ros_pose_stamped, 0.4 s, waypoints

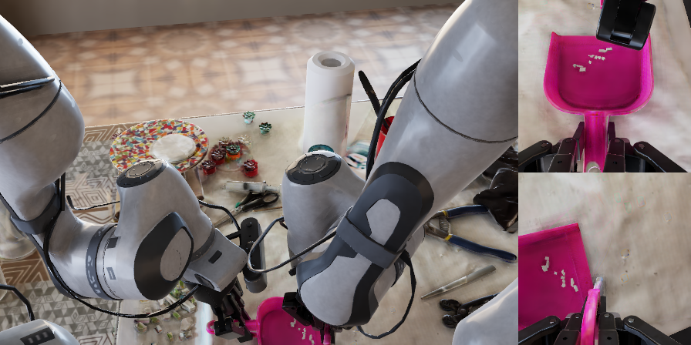R 252 -133 48, 2 -13 -99, -35 -93 12, 11. L 298 -5 32, -6 -36 -93, -99 13 1, 27. Camera -349 82 887, 76 -13 -63, -17 -99 0
right_pose: {position: {x: 0.2525, y: -0.1326, z: 0.0476}, orientation: {x: 0.982, y: -0.178, z: 0.021, w: 0.065}}
right_gripper: {position: 0.0109}
left_pose: {position: {x: 0.2982, y: -0.0051, z: 0.0315}, orientation: {x: 0.648, y: -0.738, z: 0.118, w: 0.144}}
left_gripper: {position: 0.0273}

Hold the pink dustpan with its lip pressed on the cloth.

right_pose: {position: {x: 0.2521, y: -0.1366, z: 0.0938}, orientation: {x: 0.985, y: -0.165, z: 0.032, w: 0.048}}
right_gripper: {position: 0.0003}
left_pose: {position: {x: 0.2935, y: -0.0116, z: 0.0332}, orientation: {x: 0.647, y: -0.738, z: 0.119, w: 0.148}}
left_gripper: {position: 0.0003}
